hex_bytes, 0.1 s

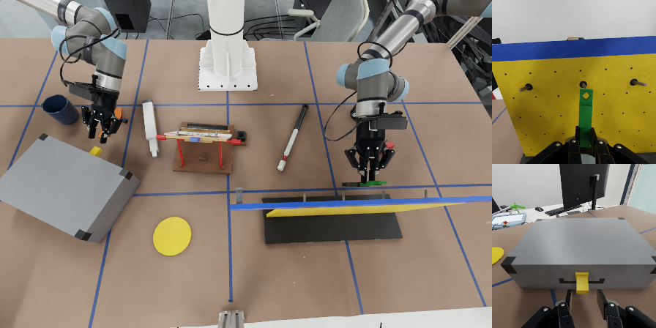R -477 701 405, -30 62 -73, -92 0 38, 45. L 379 600 232, 2 49 -87, -100 5 1, 20. Camera 804, 4 91 41, 100 -5 0

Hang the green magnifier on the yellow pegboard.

7FB8038048008008007D07FD7F98027FB801807FFF
